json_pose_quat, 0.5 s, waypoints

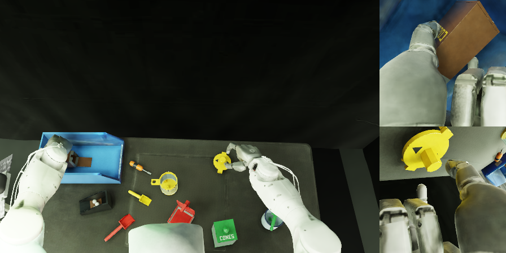R 578 -207 70, 12 49 -87, -97 24 0, 41, tips -55 -70 198, -53 -120 197, -28 -80 96, -7 -84 89, 10 -90 78. L 576 498 69, -1 47 -88, 100 2 0, 66, tips -52 57 198, -50 134 198, -26 77 97, -6 78 93, 13 85 83. Camera 68 -38 1311, 47 0 -88, 1 -100 1
{"right": {"position": [0.578, -0.207, 0.070], "rotation": [0.204, -0.596, 0.760, 0.160], "gripper": 0.041, "thumb": [-0.055, -0.070, 0.198], "index": [-0.053, -0.120, 0.197], "middle": [-0.028, -0.080, 0.096], "ring": [-0.007, -0.084, 0.089], "little": [0.010, -0.090, 0.078]}, "left": {"position": [0.576, 0.498, 0.069], "rotation": [0.175, -0.677, -0.694, -0.171], "gripper": 0.066, "thumb": [-0.052, 0.057, 0.198], "index": [-0.050, 0.134, 0.198], "middle": [-0.026, 0.077, 0.097], "ring": [-0.006, 0.078, 0.093], "little": [0.013, 0.085, 0.083]}}

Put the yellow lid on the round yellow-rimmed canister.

{"right": {"position": [0.578, -0.207, 0.071], "gripper": 0.042}, "left": {"position": [0.562, 0.472, 0.210], "rotation": [0.146, -0.689, -0.696, -0.141], "gripper": 0.068}}
